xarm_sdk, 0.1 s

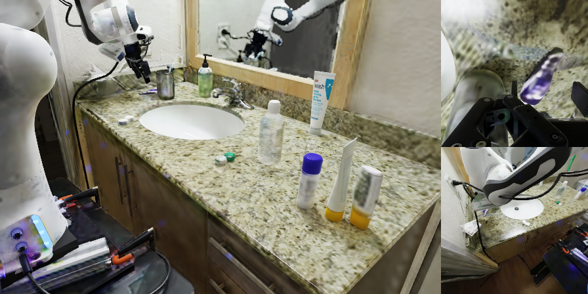R 637 513 77, 38 9 -92, 6 99 12, 63. Camera -92 -580 377, 67 60 -43, 67 -74 2
arm.set_servo_cartesian([637.4, 512.6, 76.5, 172.6, 21.5, 173.9])
arm.set_gripper_position(610)

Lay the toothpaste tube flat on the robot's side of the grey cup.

arm.set_servo_cartesian([641.5, 514.0, 66.1, 172.9, 21.4, 174.3])
arm.set_gripper_position(612)
